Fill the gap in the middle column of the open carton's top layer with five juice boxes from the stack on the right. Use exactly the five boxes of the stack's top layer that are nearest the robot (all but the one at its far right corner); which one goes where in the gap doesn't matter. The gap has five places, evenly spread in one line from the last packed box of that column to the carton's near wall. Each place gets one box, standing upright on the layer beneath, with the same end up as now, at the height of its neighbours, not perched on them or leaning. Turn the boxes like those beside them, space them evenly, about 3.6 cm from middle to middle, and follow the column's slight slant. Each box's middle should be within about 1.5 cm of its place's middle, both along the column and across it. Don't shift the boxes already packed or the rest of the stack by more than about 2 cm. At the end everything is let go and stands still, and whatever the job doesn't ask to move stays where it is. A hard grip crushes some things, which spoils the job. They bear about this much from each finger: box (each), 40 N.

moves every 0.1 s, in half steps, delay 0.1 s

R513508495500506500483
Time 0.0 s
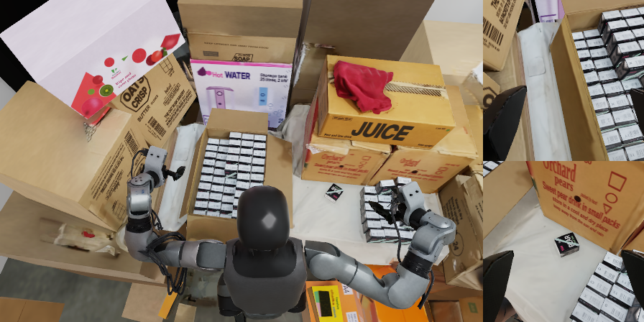C562 R598705326461557573590505544082e588694260 L441707358531559574593498463082e429700291

R525516491500512500483
R546532485500524498489
R561542481499530496500
R584558472499542496500e487512474
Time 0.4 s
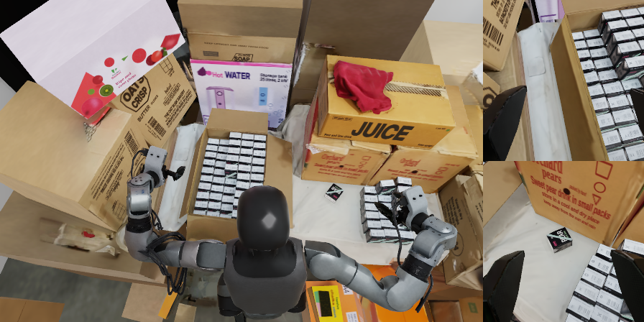C562 R604709323470557577594505533065e587696258 L441707358531559574593498463082e429700291

R598568470499548496500e488516478
R607574464499554496500
R608574466501554496500
R599568465497548494500
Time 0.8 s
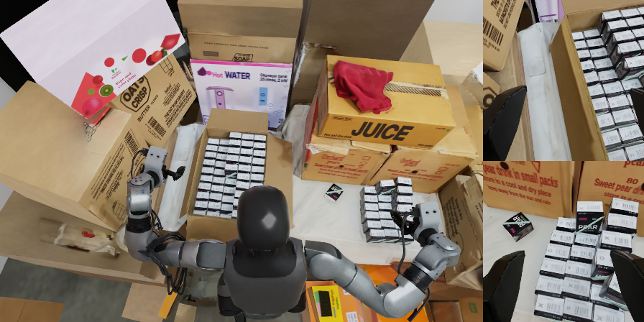C562 R620720318493556582600503506065e586699256 L441707358531559574593498463082e429700291

R588560468497542496500
R566546474497532496500
R551538478497526496500
R528522487497514496500
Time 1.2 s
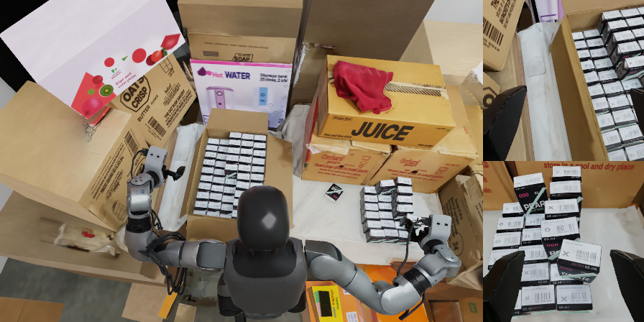C562 R634729313515557581598502481065e586704257 L441707358531559574593498463082e429700291

R511510494498506498500
hold
hold
hold
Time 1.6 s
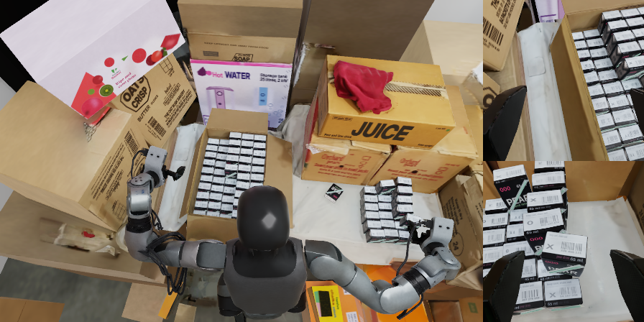C562 R637732312519557580597501476065e586705258 L441707358531559574593498463082e429700291

R499514504498498500506
R499530506498500500506
R501552508
R503566508
R505564517498502498500
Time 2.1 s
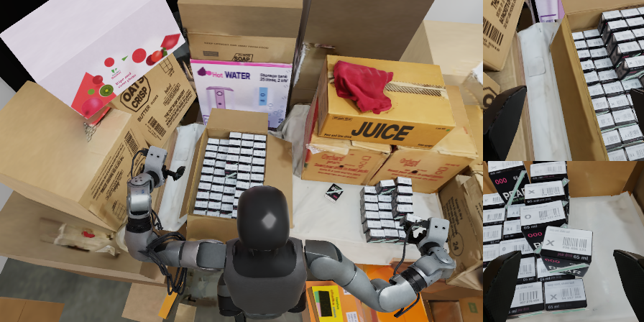C562 R637737313519557580597502476070e585708259 L441707358531559574593498463082e429700291

R508558523
R506540523
R505528517
R504512509498498498491
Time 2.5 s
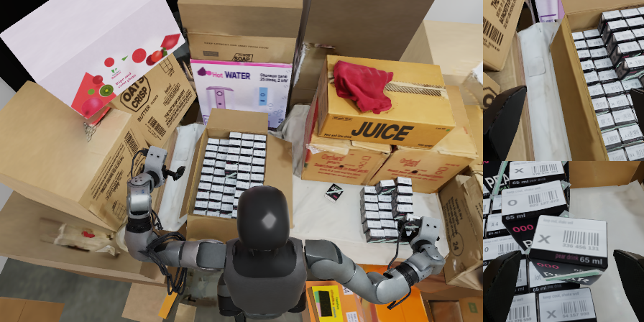C562 R638747317520557579597502475070e586712264 L441707358531559574593498463082e429700291

R501504508500498498491
R501498504500498498494
R499496506
R499496504
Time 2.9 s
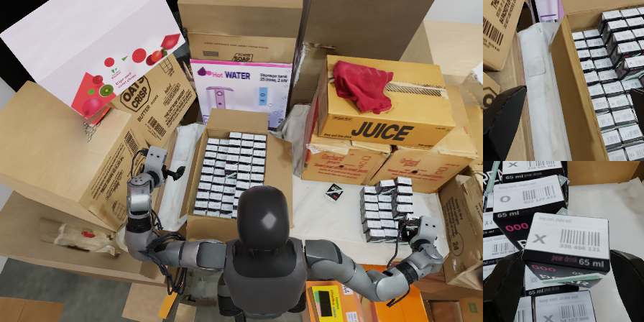C562 R639748317520558579597501474061e586713265 L441707358531559574593498463082e429700291

R499496504
R499498504500498498468
R499498504500498498468
R498498502500498500480
R500498502500500500488
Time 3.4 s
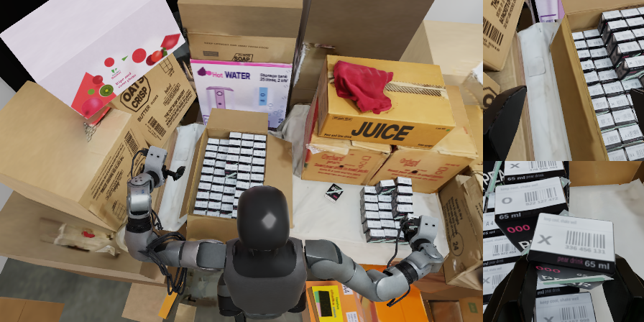C562 R638748318520558579597501475042e586712265 L441707358531559574593498463082e429700291

R500498502500500500488
R500498500500500500488
R499488492
R497480482
R481460473503496504490
R463444474507492507490
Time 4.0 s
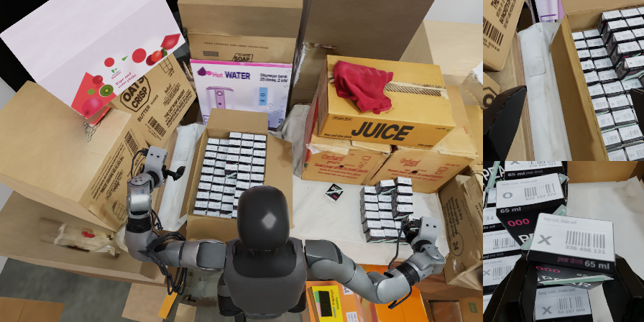C562 R638745315520560578597499476042e585711262 L441707358531559574593498463082e429700291

R428434495511482514490
R402430520516474519490
R382438556517468525490
R380448575514466530490
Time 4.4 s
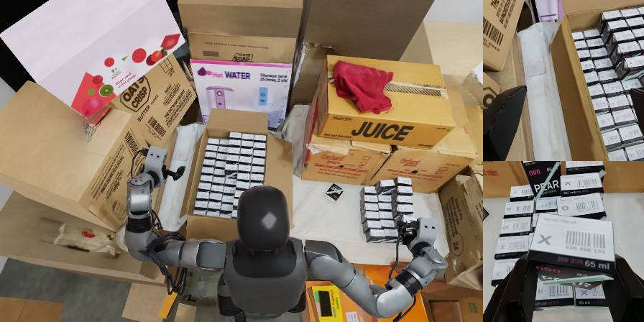C562 R626736315506557582599508487042e583708256 L441707358531559574593498463082e429700291

R380460589510466531490
R382468591508466531490
R377480584506466533490
R371486573502464534490
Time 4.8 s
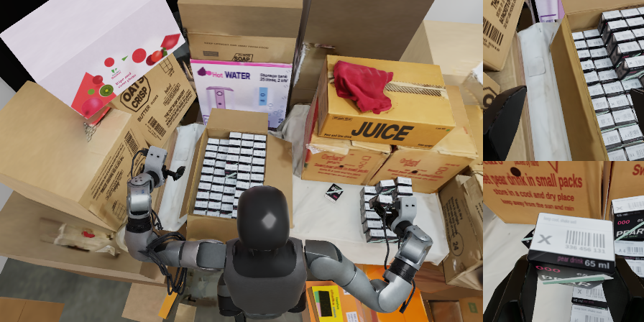C562 R605729331479550584597524510042e585708260 L441707358531559574593498463082e429700291

R363492560500464533490
R357494551498462531490
R353498543495464529490
R353498539495464525490
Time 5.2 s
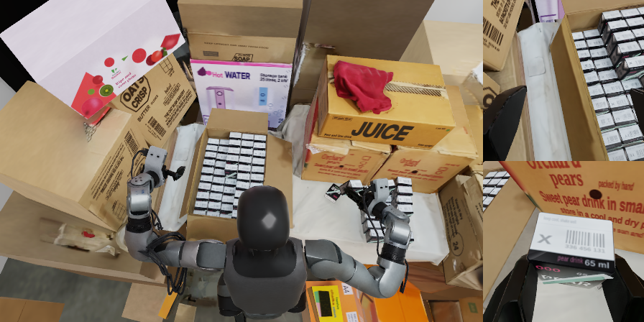C562 R579727344451543576585541533042e587712270 L441707358531559574593498463082e429700291

R350500538494470513490
R352502537496474503490
R350506536501482486490
R352508535505486475490
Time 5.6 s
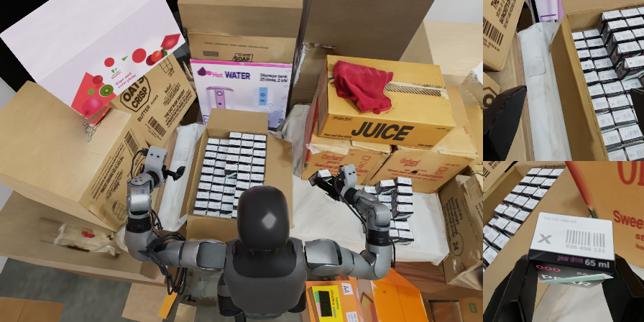C562 R555726353440542568579541545042e586717284 L441707358531559574593498463082e429700291

R350510534508490466490
R352514535507492462490
R355522531505494462490
R361530530503494463490
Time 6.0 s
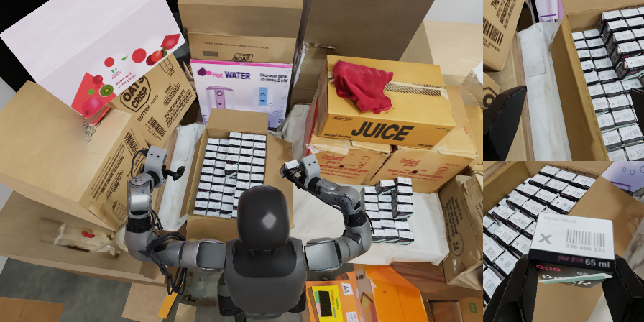C562 R533726360446548569584521550042e580720300 L441707358531559574593498463082e429700291

R385532525500496467490
R404532522501498471490
R434526516500500478490
R446518516503500483490
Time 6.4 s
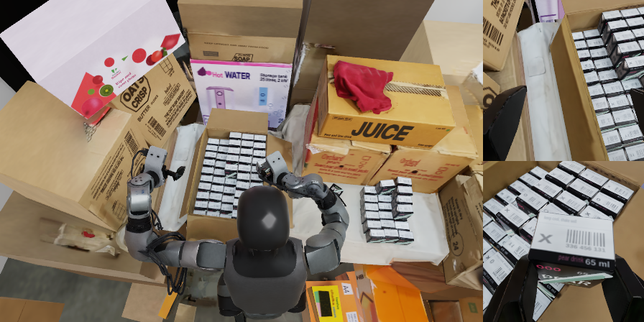C562 R513730364454556568585505553042e568720315 L441707358531559574593498463082e429700291

R472506513502502489490
R481498508
R491490504
R486488503
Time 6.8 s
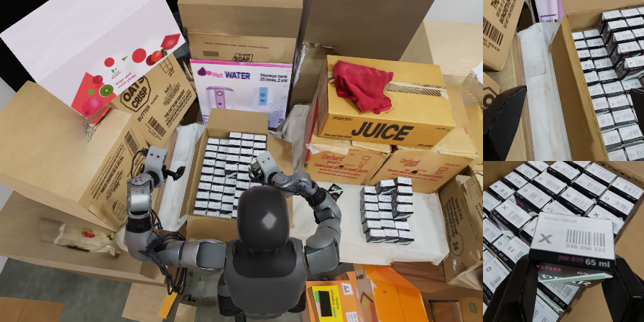C562 R510733366459560569586499551042e562719318 L441707358531559574593498463082e429700291

R486486503504496501490
R486486501505496503490
R490490500
R496494501
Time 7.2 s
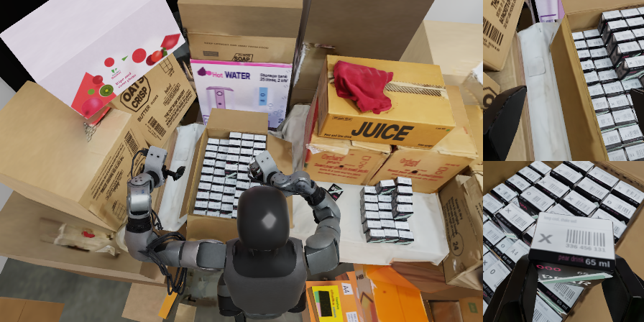C562 R509732366458559569585500552041e562719318 L441707358531559574593498463082e429700291

R498496502
R498496500
hold
hold
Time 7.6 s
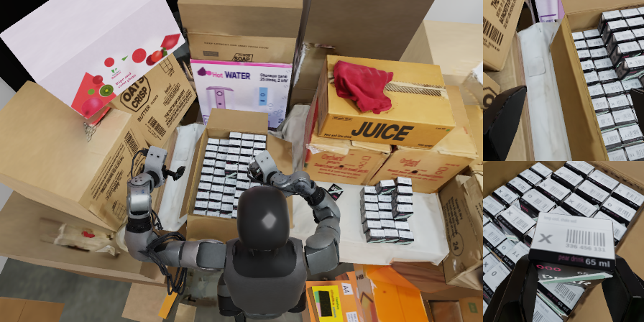C562 R508732366458558569585499552041e562719318 L441707358531559574593498463082e429700291

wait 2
R498506500 L507502503498506500485
R498514500 L515504503496510501485
R498526500 L525508505494520503491
R497536496 L534510508492526503500
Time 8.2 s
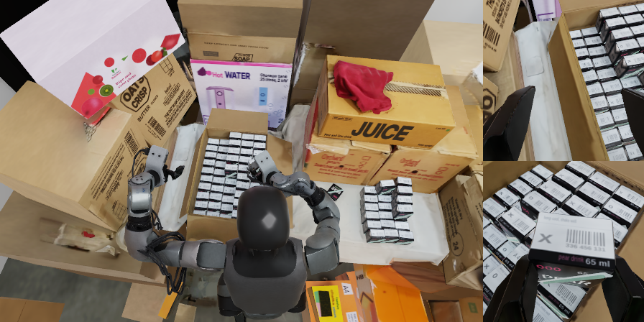C562 R508733366457558570585500552041e562720318 L443708359534561571591498458067e429697292

R495536497 L545514510491536506500
R493534497 L553518513489542506500
R496528499 L561524513487546508500e510456523
R498522498 L561532511485546507500e511494549
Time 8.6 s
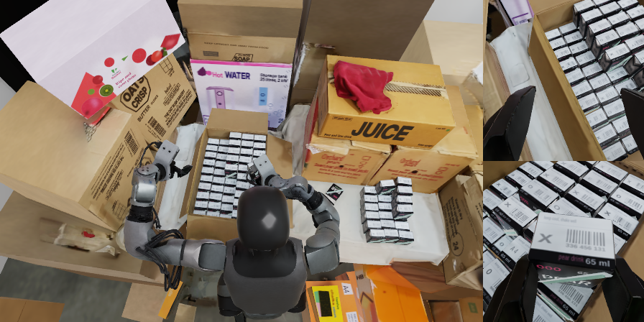C562 R507738366457558570585500552041e562722316 L451708361544565562580501441067e430692293

R500514498498500498530 L558554508477546510500
R502510498498500498530 L546568506473544519500
R502510498498500498521 L542544507482544522500
R502508498498500498505 L542534508486544523500
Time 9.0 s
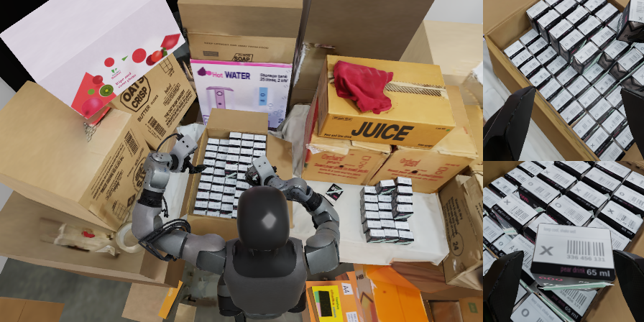C562 R507739366457557570585500552068e562723315 L463713363558571540558499419067e433692304

R510500486 L540528507488544523500
R518492474 L540524505490544524500
R530474454 L535520502493544526500
R540462444498498502500 L533514500493544528500
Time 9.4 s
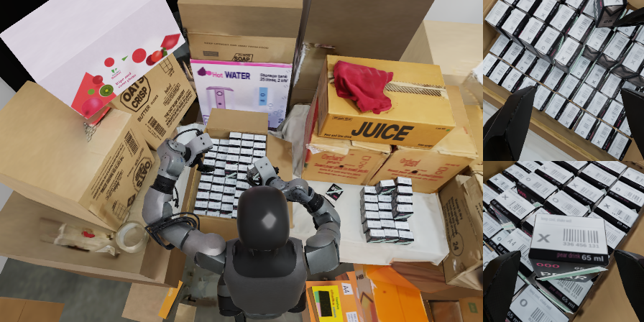C562 R509738364459558570586499551071e564723314 L471717364557580519534498406067e438693313

R573456454497498517500 L533512500495544527500e535474534
R600454469494498532500 L533510500497546527500e534464530
R626460479492500542500 L532514498497546527500
R631460480493498548500 L538516495496546525500
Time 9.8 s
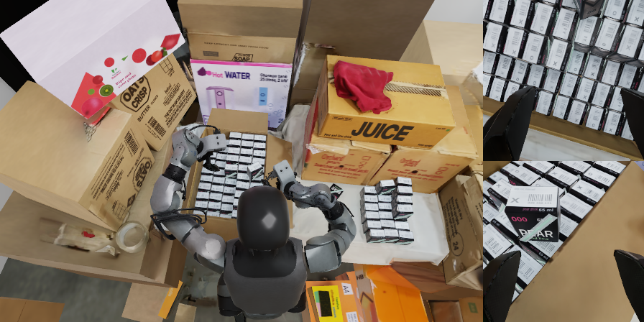C562 R524733357453556568586510550071e574722304 L477718364546589504508501400067e444689319

R638468477493502548500 L538514495499546527500
R646472477493506548500 L538510497501546526500
R649480472493512538496 L538510497505546526500
R651482470497516529500 L536510499506546523500
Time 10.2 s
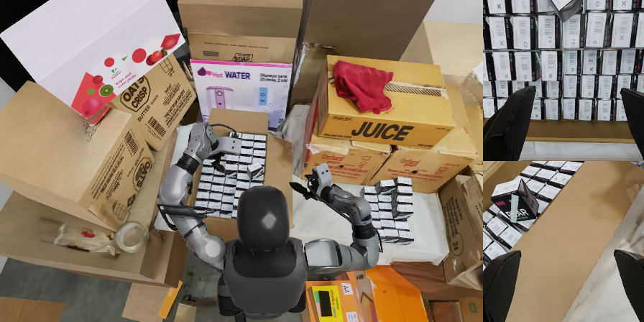C562 R546730351439546564579539547070e584720285 L484721363530595493480499402067e451683324

R652486466502524512500 L538508499508546523500
R652492464504528499500 L539504503510546523500
R652492462505534485500 L539504503514546522500
R653494460506536477500 L540502505516546521500
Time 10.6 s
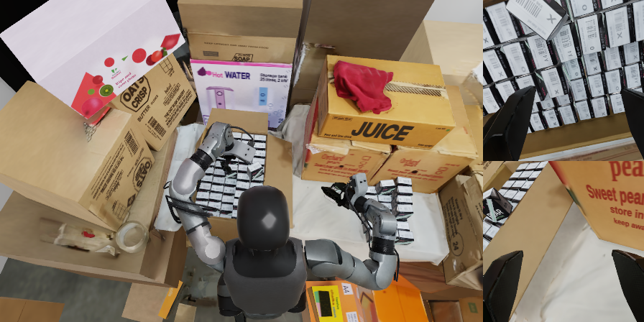C562 R575730343447543573583545534067e587714270 L491724362513599490451497413067e460681327

R652498456505536471500 L542500507518546521500
R652502454502536467500 L546500506520548519500e545476504
R651508448499532464500 L544498508521548516500e543472500
R650512444497530462500 L543502504519546517500
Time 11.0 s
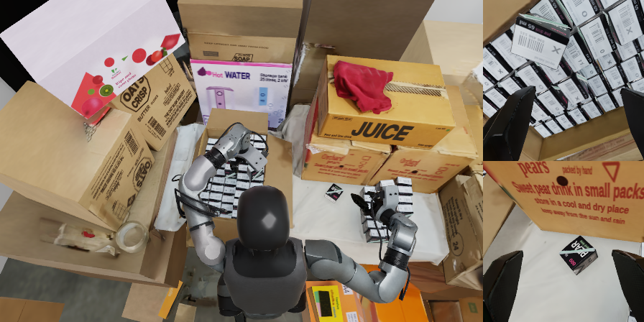C562 R597730337467548582593532518067e587710264 L498725363501600497431498428067e465680329

R646516441495526462500 L543506502517544513500
R639518440493524463500 L540502507521540512500
R622516443490520467500 L532498508520536509500
R602516449489516474500 L530496507518530507500
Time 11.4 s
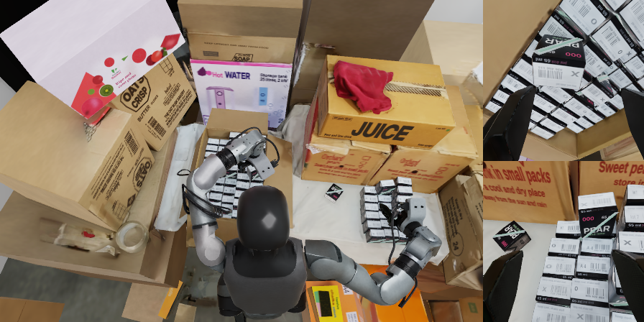C562 R623734327493554584599510502067e587708264 L505727363494600507414498450067e471677329

R576514460490512479500 L523494506515522505500e521478492
R559512467493510485500 L519492505513518506500e523474490
R533506478494506491500 L511494502507510503500
R518502487495504495500 L506498501
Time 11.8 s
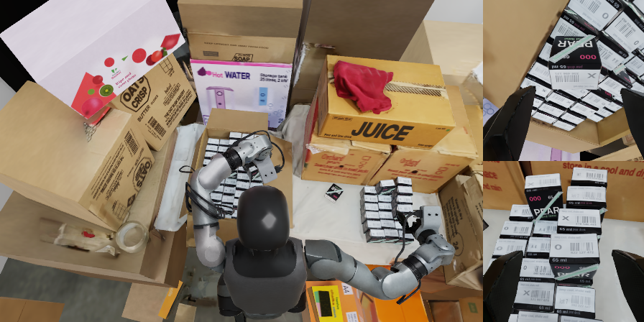C562 R633735323502556583600502496067e589707266 L507727364492599514409498459067e474675328

R506500491495502497500 L506494501
R504498491 L507492503
R504498491 L507492503
R505498493 L505492503
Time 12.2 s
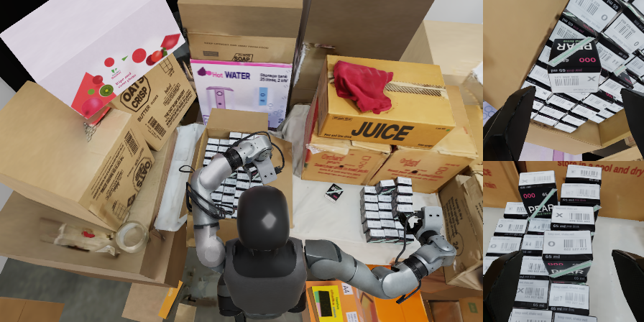C562 R633736322503557582600501496067e589706266 L508728363492599514408498460067e474675328

R505498495 L505492503
R503498495 L502494502
L500496502
hold
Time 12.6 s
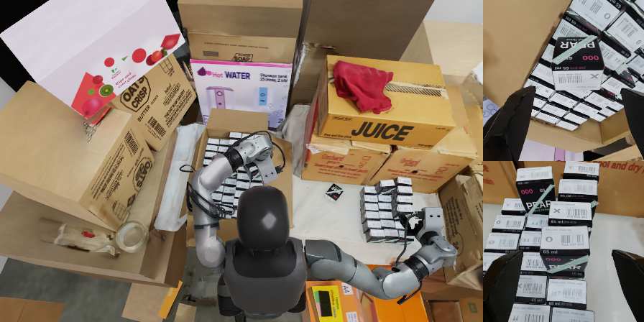C562 R634736321504558582600500495067e589706266 L508727364492599515408499460067e475675328

hold
hold
R499518506 L497512505500496500500
R500538512 L495524507500492500500
R500558522 L494542509500490500500
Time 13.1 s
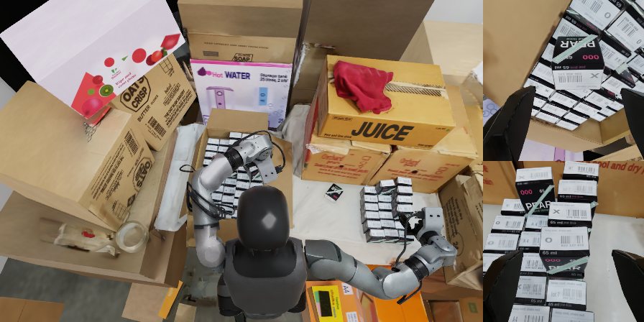C562 R634736322504557582600500495067e589707267 L508727364492599515409499460067e475675328

R501572526 L493552507500492502500
R501560526 L495544505
R502546520494500501500 L496534503
R501526508494500501490 L496518503502500502486
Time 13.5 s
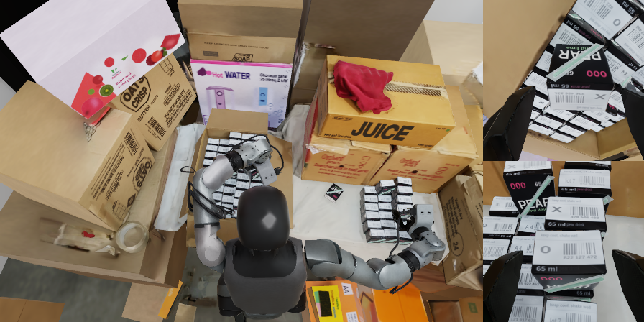C562 R634745328504556583600501495067e589711273 L508734365492599514410499456067e475678329

R500514502496500499490 L498512500500500502486
R498506498496498499494 L498506500500500502492
R496502503 L496504501
R496504501 L496504501
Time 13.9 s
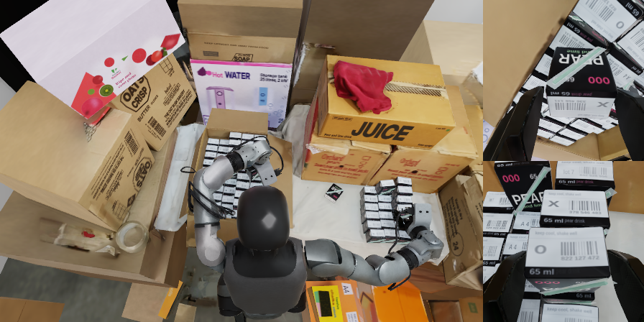C562 R634747328505557582600500494058e589711275 L508736365492599514410499456054e475679330

R496504501 L498504500
R498504500500500500471 L498504500500500500476
R498502500500500500471 L498502500500500500476
R498500500500500500483 L500502500500500500486
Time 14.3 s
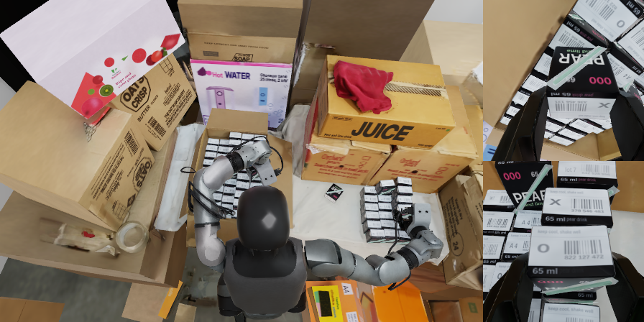C562 R634748328504558581600500495041e589711275 L507736365492599515410499455039e475679330

R498500500500500500489 L500500500500500500491
R500502500500500500490 L500500500500500500491
R500502500500500500490 L500500500500500500491
R500492488 L498488500
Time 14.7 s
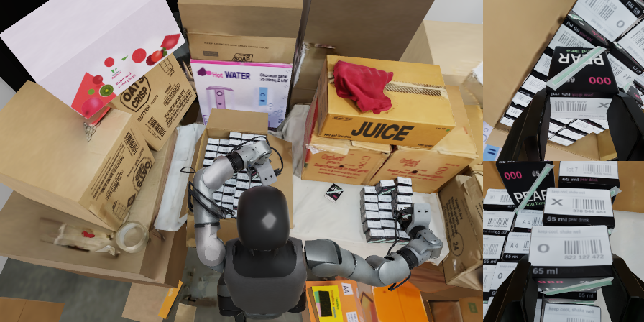C562 R634748328504558581600500495040e589711273 L507736365492599515410499455039e475679330

R498480478 L496478501500502500490
R479458473503498506490 L479470498500514500490
R458438479508494509490 L467468498502528498490
R418424505513488518490 L446478496502542500490
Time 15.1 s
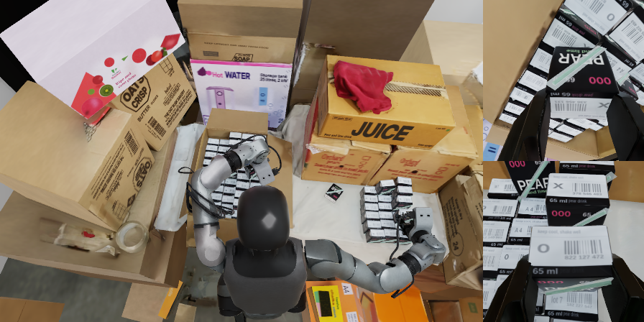C562 R632745323503561579600501495040e588710269 L505733365492599514409499458039e472678329

R389418529517482523490 L439490491500552500490
R368428557516478534490 L431500490500558502490
R363440572513476536490 L429504489500560502490
R359458575509472539490 L439508489498554502490
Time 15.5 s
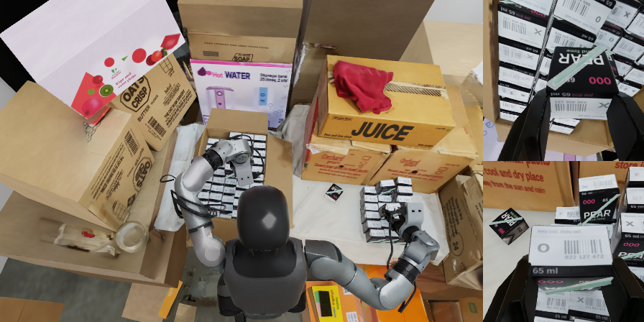C562 R611734329484554583598518507040e586709261 L491732364498599517401500489039e461677326

R356468569507470537490 L446506492498546502490
R352478560503466536490 L464504494500532500490
R349486552500462535490 L473500497500524500490
R346490545497462529490 L491498498500514498490
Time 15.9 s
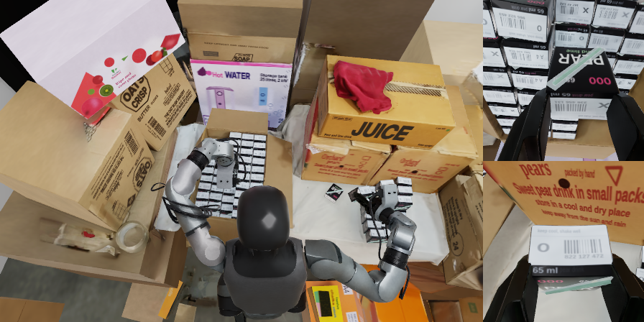C562 R587729341458545579589537526040e587712267 L483733363500599516400499510039e456678325

R345494543497462527490 L500498498500508498490
R345496541497466515490 L504496499
R347500540499472504490 L504498499
R344502539501480486490 L504498499
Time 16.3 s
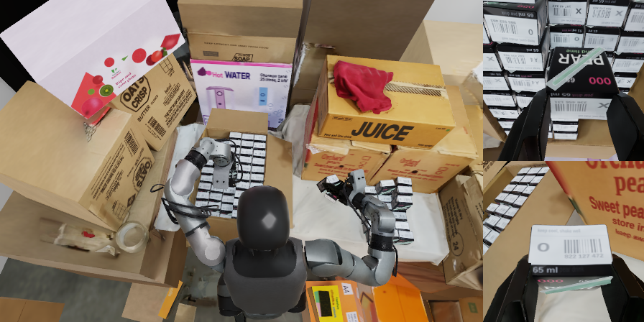C562 R561728350440541569579545542040e586717279 L482733363501599516401499513039e456678324

R344502539505486475490 L504498499
R346506536510490464490 L504498499
R348512536509494460490
R352524535507498458490
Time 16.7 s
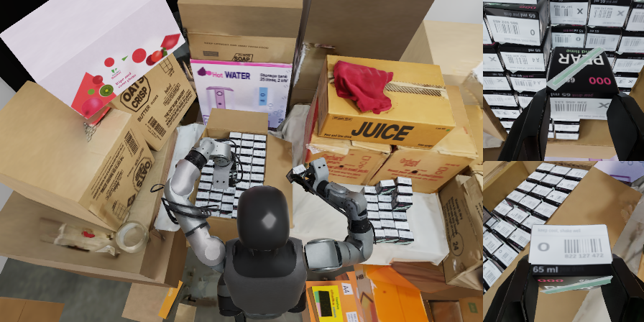C562 R535728359445547569584526548040e578722297 L482733363501599516401499513039e456678324

R357532532505502460490
R381540528502506465490
R403536526502508469490
R433528524504510475490
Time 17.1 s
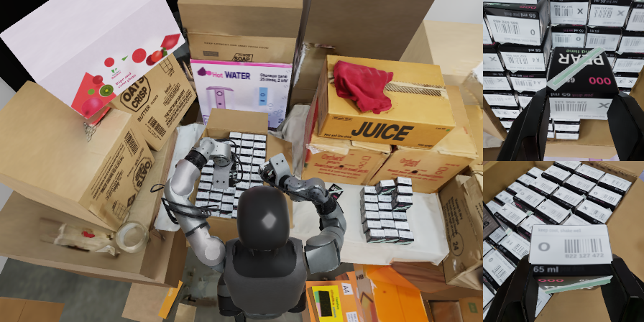C562 R515732364455555570587509549039e566724312 L482733363501599516401499513040e456678324

R449518522505508481490
R472506515504504489490
R484494511
R493488507
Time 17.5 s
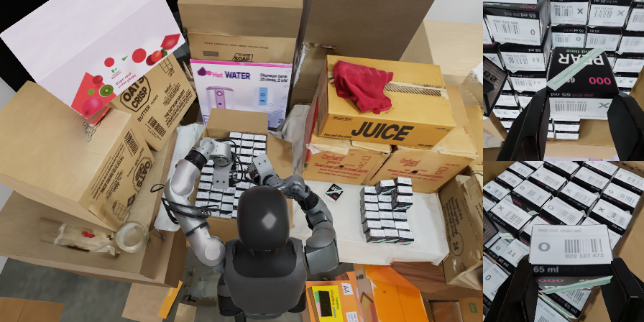C562 R508737366464560572589500545039e557724316 L482733363501599516401499513040e456678324

R491484506
R491484504
R489484504
R492488503
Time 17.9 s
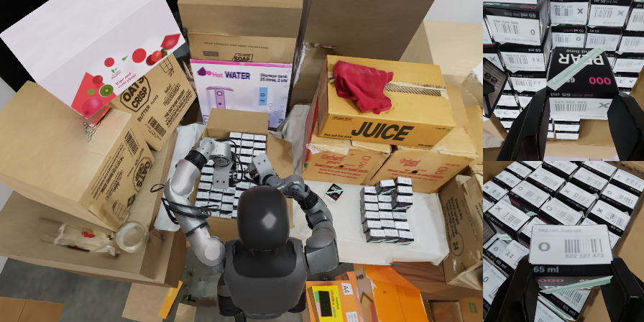C562 R507736367464560572589499545039e557724316 L482733363501599516401499513040e456678324

R494492501
R496496501
hold
hold
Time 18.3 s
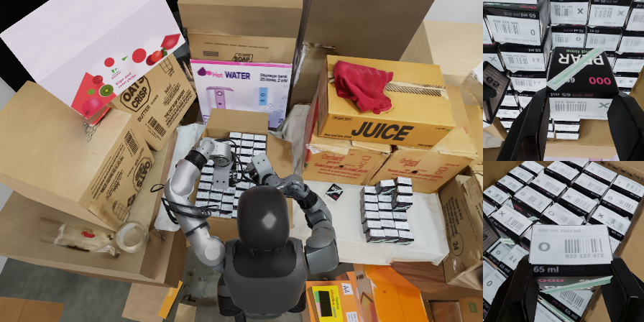C562 R507735367464558573589499545039e556724317 L482733363501599516401499513040e456679324

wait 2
R500510498 L502510500
R498520498 L504520499
R498524498 L504538499
R500522500 L502550500
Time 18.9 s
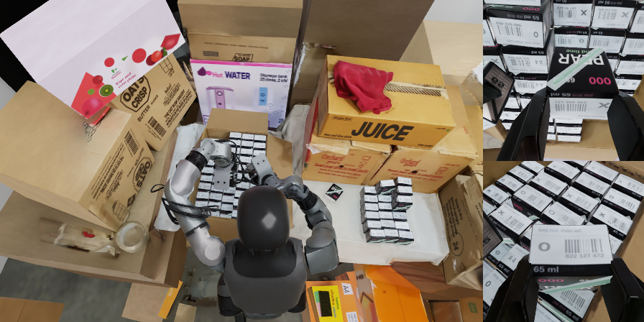C562 R507737367464558573589499545039e557724316 L483735363502599515401500513040e455679325

R500514500498500500530 L500558502
R502508500498500500530 L500558502
R504506499498502500521 L503550504
R504506499 L507542507
